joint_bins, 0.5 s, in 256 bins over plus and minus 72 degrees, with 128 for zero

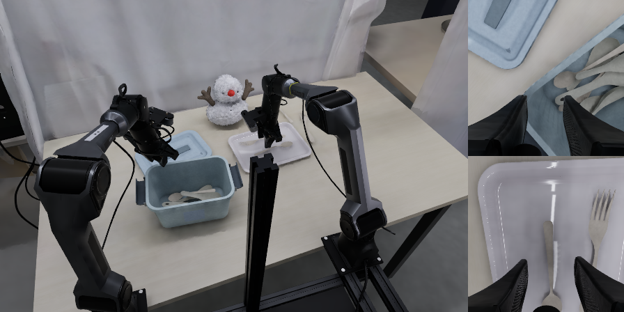R joints 9 125 -97 5 66 -87, 426 -213 67, -1 8 -100, 100 9 0, 43. L joints -23 99 -78 -4 63 23, 341 144 169, 16 -13 -98, -70 -72 -2, 34. Camera -323 118 838, 66 -20 -72, -29 -96 0

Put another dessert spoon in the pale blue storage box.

128 128 128 128 128 128 111 139 154 106 138 120 75 90
